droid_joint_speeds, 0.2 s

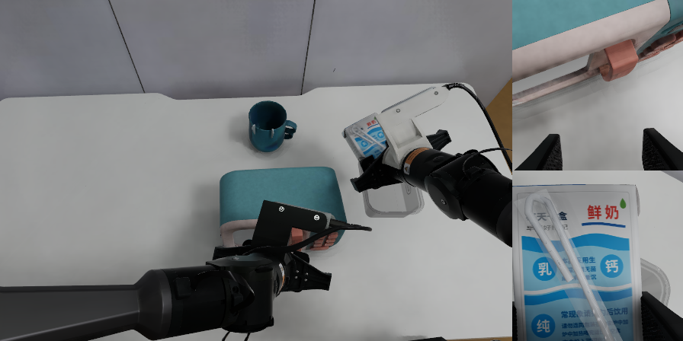R joints 5 77 -36 -21 9 -1, 342 -269 174, 65 6 -75, 36 -90 24, 60. L joints -76 105 -70 33 44 -79, 174 -76 147, 38 -24 -89, -35 -93 10, 45. Camera 11 -30 720, 49 -3 -87, -6 -100 0

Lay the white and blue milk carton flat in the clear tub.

[-0.18, 0.22, -0.17, 0.32, 0.33, 0.14, 0.50, -0.14, 0.48, -0.38, 0.29, 0.20, -0.52, 0.56]
